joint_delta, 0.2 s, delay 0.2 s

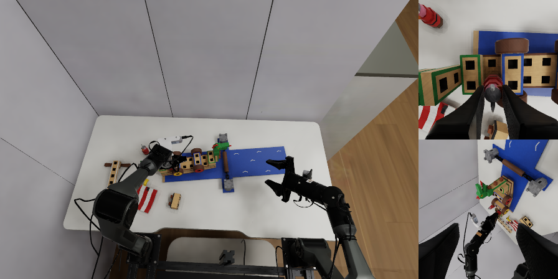R joints 0 51 -35 60 49 37, 233 -164 285, 56 66 -50, -64 -4 -76, 74. L joints -16 97 -56 11 42 -35, 330 230 118, 26 5 -97, 17 -99 0, 22. Camera -82 42 1089, 48 1 -88, 2 -100 0

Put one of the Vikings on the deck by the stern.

R500500500500500500501 L498503505503490498486
